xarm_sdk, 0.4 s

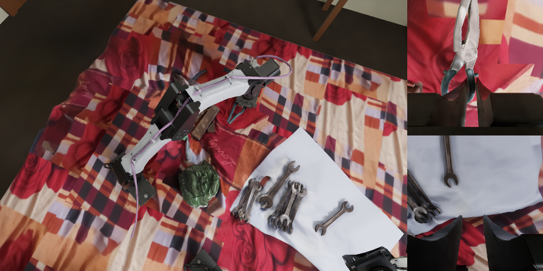R 337 -416 147, 40 -6 -91, -17 -98 -1, 32. L 526 143 42, 34 7 -94, 44 -89 9, 11. Camera 155 4 756, 21 22 -95, 73 -68 0
right.set_servo_cartesian([336.5, -416.3, 146.7, -179.5, -24.0, -10.2])
right.set_gripper_position(310)
left.set_servo_cartesian([525.6, 142.7, 42.4, 174.5, -19.6, 28.1])
left.set_gripper_position(110)

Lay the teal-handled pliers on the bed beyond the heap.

right.set_servo_cartesian([336.6, -416.4, 146.9, -179.5, -24.1, -10.2])
right.set_gripper_position(315)
left.set_servo_cartesian([525.7, 138.9, 21.8, 174.1, -20.0, 27.0])
left.set_gripper_position(0)
